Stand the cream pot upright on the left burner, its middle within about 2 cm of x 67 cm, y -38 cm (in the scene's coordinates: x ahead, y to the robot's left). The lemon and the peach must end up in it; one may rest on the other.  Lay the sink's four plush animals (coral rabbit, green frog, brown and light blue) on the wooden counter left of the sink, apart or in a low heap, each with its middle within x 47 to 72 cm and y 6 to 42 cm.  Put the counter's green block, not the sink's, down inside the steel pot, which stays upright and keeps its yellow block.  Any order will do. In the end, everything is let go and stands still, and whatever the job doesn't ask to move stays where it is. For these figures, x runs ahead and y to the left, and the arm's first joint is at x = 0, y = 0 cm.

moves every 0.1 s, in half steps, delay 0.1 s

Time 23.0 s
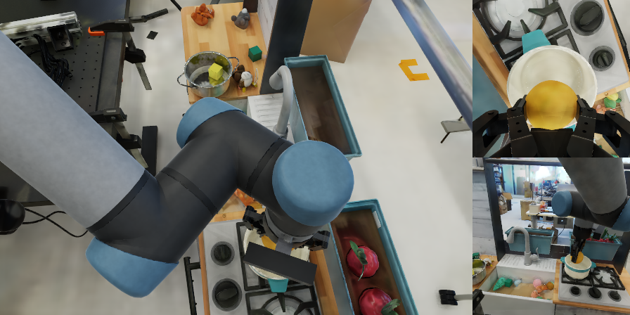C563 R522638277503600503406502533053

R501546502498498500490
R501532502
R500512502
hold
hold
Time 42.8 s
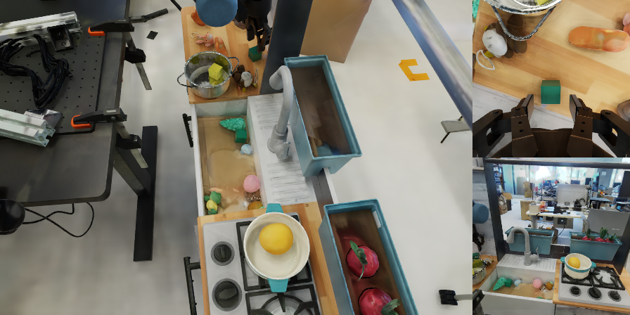C563 R517653417506600503451500587046

R501522502
R501520502
R501520502
R501518502
R501520502
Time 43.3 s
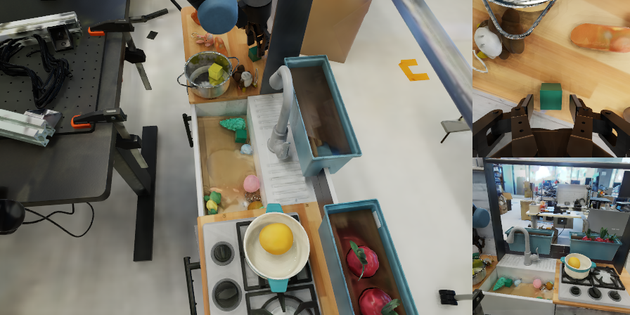C563 R518658417506600503451500587046

R501516502
R501516502
R501514504
R501510504
R501506502500498500460
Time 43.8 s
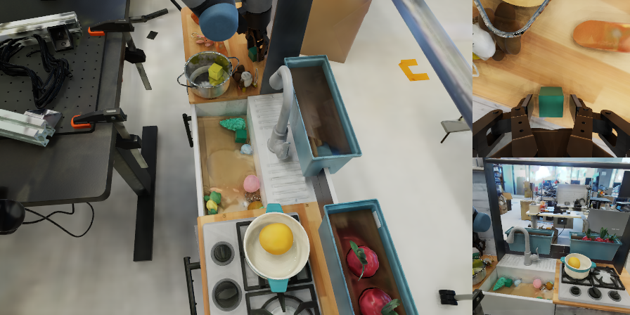C563 R518661417506600503451500587046

R500504502500498500460
R500502502500500500460
R500500502500500500470
R500500502500500500473
R500500502500500500473
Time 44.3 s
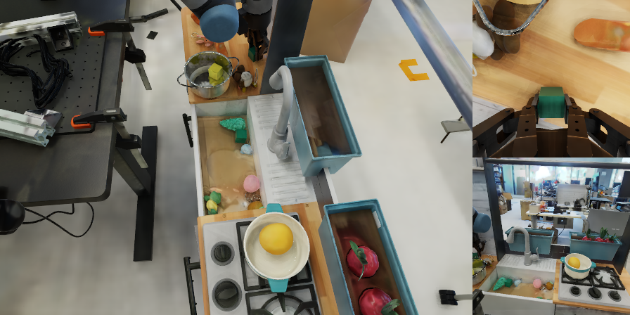C563 R518661417506600503450500587027

R500500502500500500473
hold
R498490501
R496482501
R494472501
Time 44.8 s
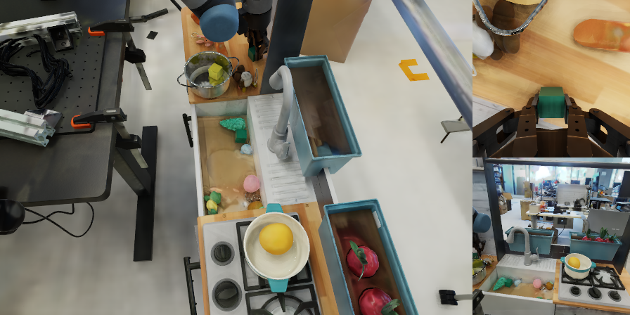C563 R518661417505600503450500587027

R494470501
R496466501
R496466501
R500474500
R500484500
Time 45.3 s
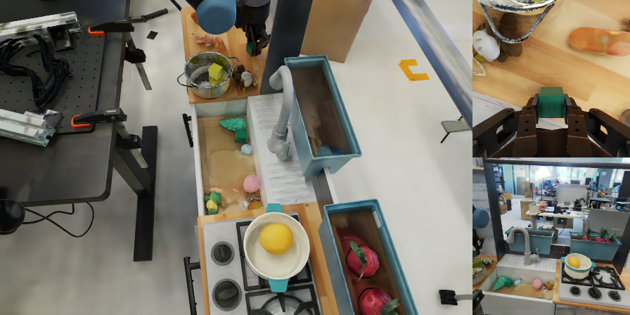C563 R516656417505600503450500587027

R502490500
R502490500
R504490501
R504490501
R502492500
R502494500
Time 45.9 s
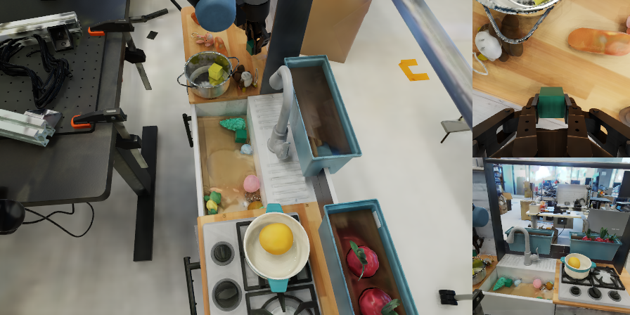C563 R516655417505600503450500587027

hold
hold
hold
R484470482500498500490
R442410443500492500490
R396362408500486500490
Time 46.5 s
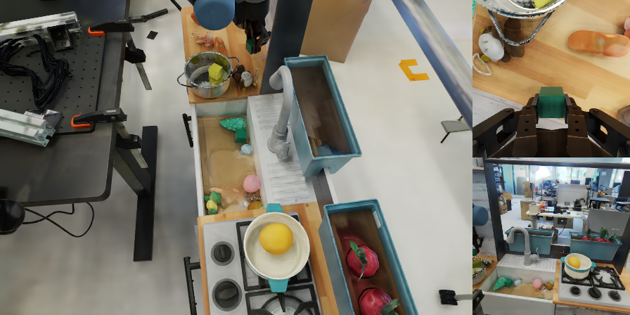C563 R513649414505600503449500586027

R395376415500486500490
R441434453500494500490
R485484486
R500502498
R499504498
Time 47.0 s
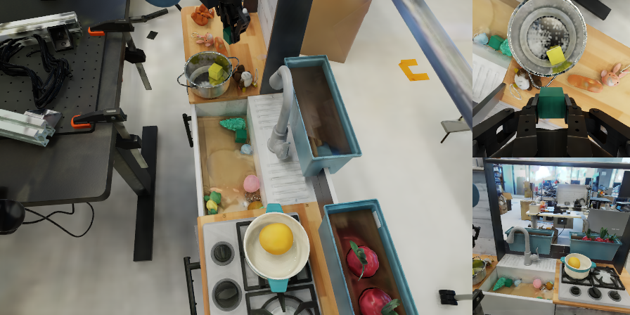C563 R500633404506600503444500583027

R499504498
R499504498
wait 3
R482522479500496500490
R438562440500492500490
R395592407500488502490
R396582418500490502490
R442542458500494500490
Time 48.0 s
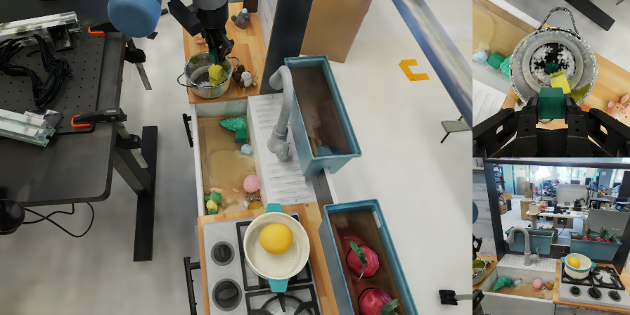C563 R486646391505600503440500580027

R484512490
hold
hold
hold
R502524500
R504570501
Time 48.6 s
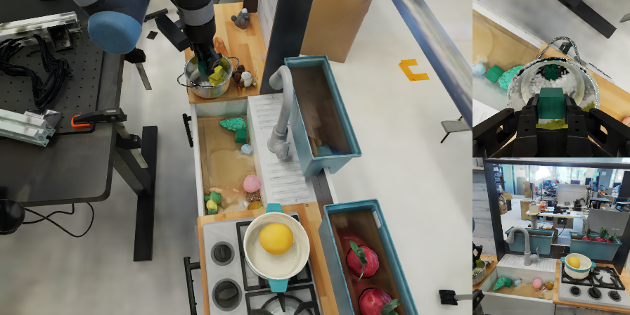C563 R484648389505600504439500579027

R503590503
R501560502
R501518502
hold
hold
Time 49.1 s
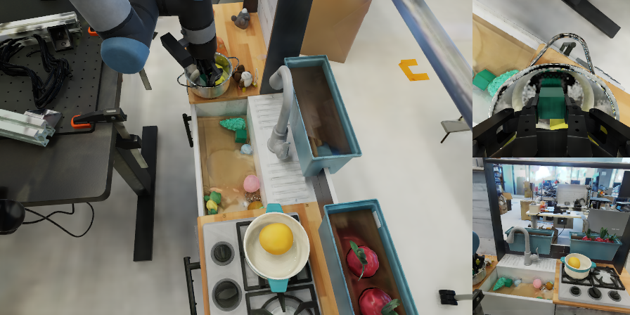C563 R484659389505600504439500579027

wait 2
R502500500500500500514
R502502500500500500510
R500502500500500500510
hold
R498488500
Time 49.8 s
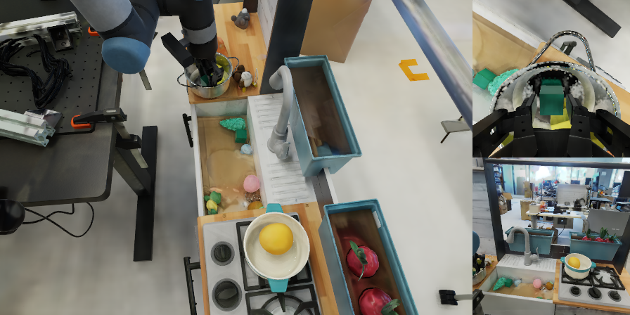C563 R484659390505600504439500579037

R498476500
R498476500
R498476500
R498472500
R498474500
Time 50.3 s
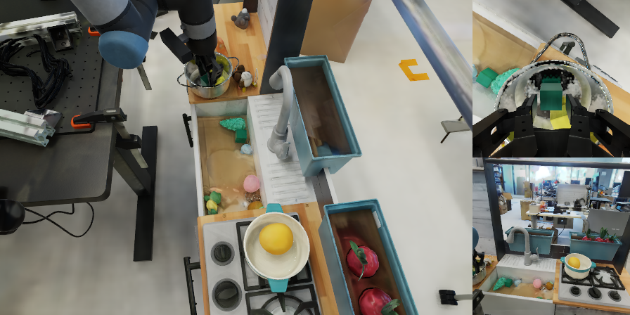C563 R484655390505600504439500579037

R499472498500500500515
R497470497500500500515
R499472498500500500513
R498474500
R499472498
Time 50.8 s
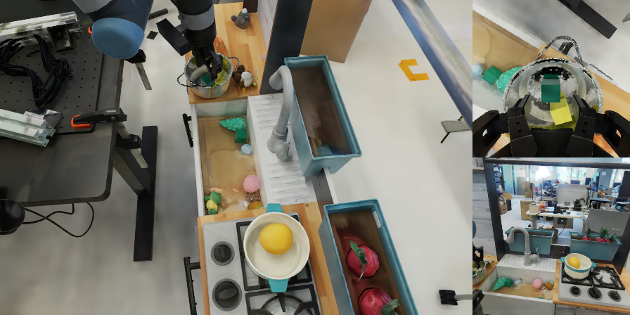C563 R484650389505600504439500579052

R499472498
R499484498
R499494498
R499496498
R500496498
hold
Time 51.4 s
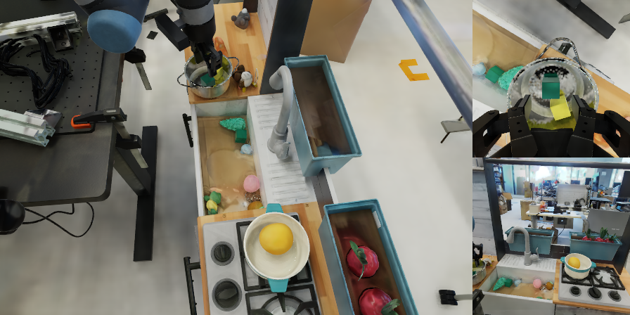C563 R484646389505600504439500579052

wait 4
R505482468500500502500
R513450411498502508500
R513436384496502507500
R510458422
R504486474
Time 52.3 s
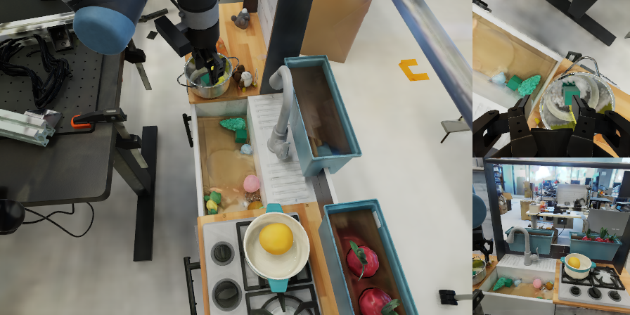C563 R485638374501600502440499580052

R502500500
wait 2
R514516466499502504500
R541556378494504509500
R561610268492506517500
R542592313493504513500
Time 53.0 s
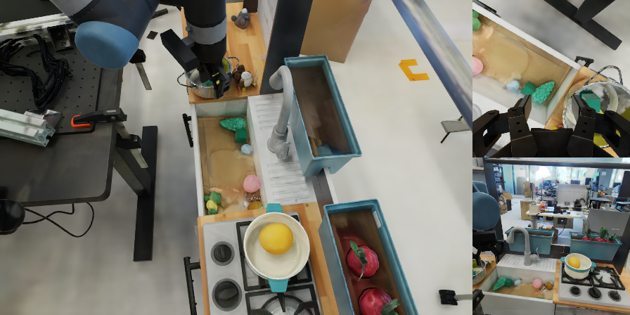C563 R492646355497600499441499581052

R521608289494504515500
R496612290496504516500
R497598314497504514500
R486562394500504508500
R492526465
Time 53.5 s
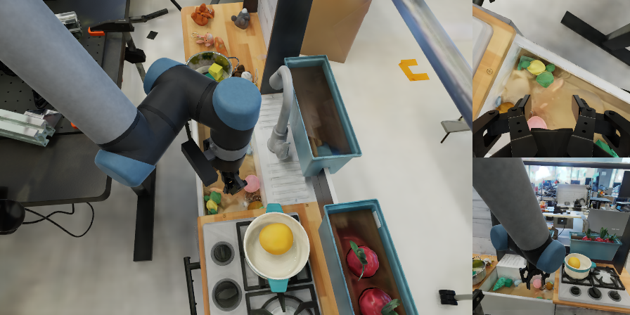C563 R494665316488599496444496583052

R492522473
R496506501
R498504501
R498504501
R498504501
R498504500
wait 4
R498512500
R496524499498502501500
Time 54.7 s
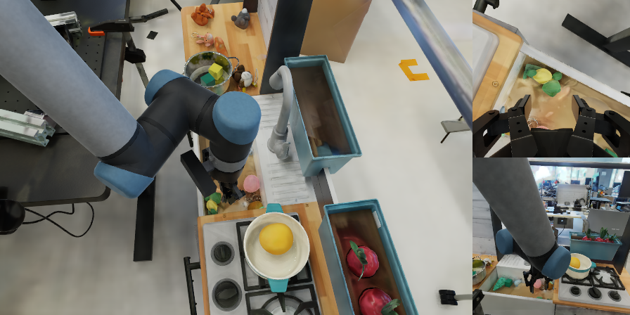C563 R493668313487599497445495583052

R498522500
R499522498
R498524500498502501500
R498520500
R498520500
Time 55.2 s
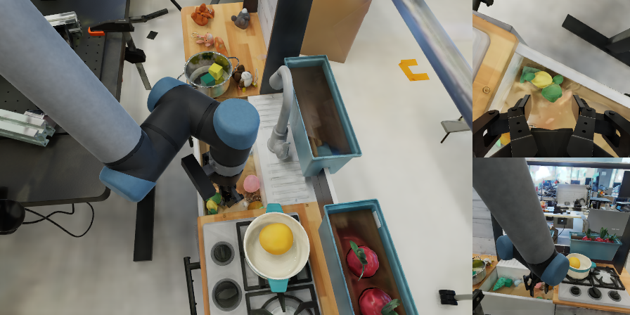C563 R492674312485599495446496584052

R498524500
R498522500
R498520500
R497520497
R497520497
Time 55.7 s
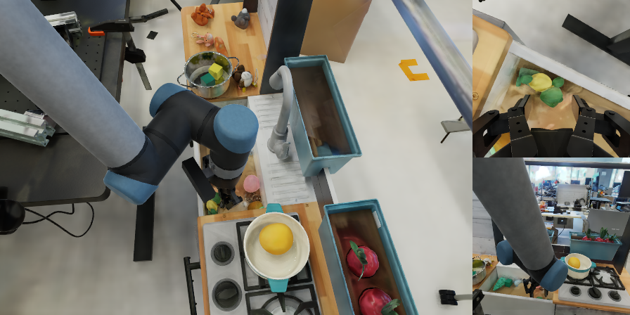C563 R491678312485599495446496584052

R499516498
R499514498
R499514498
R499512498
R500506500500500500460
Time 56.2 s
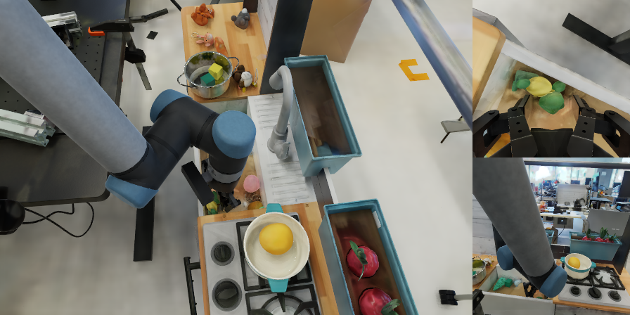C563 R491681312485599495446496584052

R500504500500500500460
R500502500500500500460
R500502498500500500464
R500500500500500500478
R500500500500500500479
